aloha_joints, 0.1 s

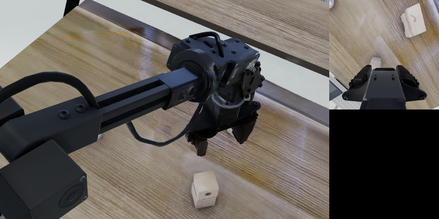R joints -12 8 12 3 69 -69, 315 -60 118, 1 1 -100, 82 -57 0, 50. Camera 20 -168 593, 50 33 -80, 56 -83 0
[-0.208, 0.133, 0.217, 0.052, 1.206, -1.201, 0.98]

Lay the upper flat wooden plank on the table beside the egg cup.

[-0.117, 0.353, -0.120, 0.042, 1.328, -1.319, 1.00]
